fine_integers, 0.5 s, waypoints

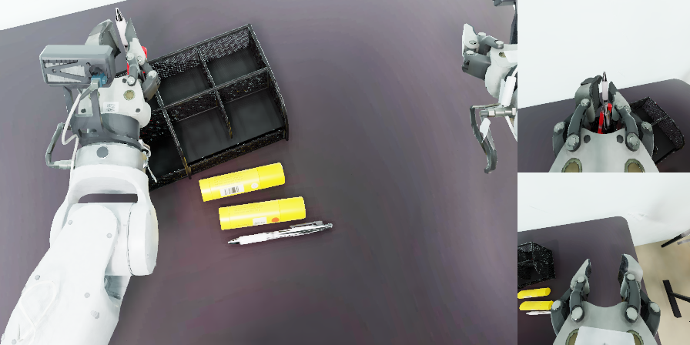R 522 -358 213, 82 -12 -56, -15 -99 -1, 51. L 637 52 203, 97 -26 0, -26 -96 4, 10. Camera 221 0 914, 28 -8 -96, -26 -97 0
52169,-35809,21284,27096,-2129,14367,5104,63701,5228,20266,20727,-2368,20572,979

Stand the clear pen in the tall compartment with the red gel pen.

52154,-35781,21258,27098,-2127,14365,5046,62767,4984,16104,20866,-2417,20442,0
